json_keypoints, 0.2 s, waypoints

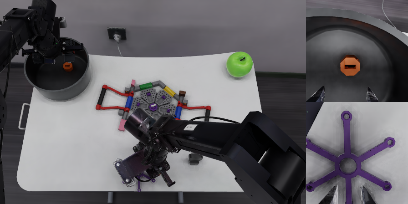R 206 -12 17, -11 18 -98, 85 53 0, 25. L 518 254 68, 21 -5 -98, 6 -100 7, 42. Camera 19 -13 841, 42 -2 -91, 0 -100 2
{"right": {"points": [219.6, -33.3, 133.8, 186.8, -23.8, 16.6, 225.3, 0.4, 16.6]}, "left": {"points": [492.4, 260.5, 184.9, 519.8, 223.2, 70.0, 516.2, 284.9, 65.8]}}

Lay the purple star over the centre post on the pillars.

{"right": {"points": [219.2, -33.7, 130.0, 186.3, -24.0, 12.8, 225.3, 0.5, 12.9]}, "left": {"points": [492.5, 260.5, 185.1, 519.9, 223.0, 70.1, 516.3, 285.0, 65.9]}}
